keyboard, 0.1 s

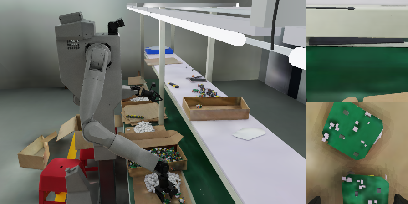R 80 1081 1295, 15 98 -9, -81 8 -58, 62. L 57 726 2088, 93 34 15, 16 0 -99, 89. Camera 1115, 0 34 94, 100 0 0

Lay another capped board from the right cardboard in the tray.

R> s1 x6 L> x1
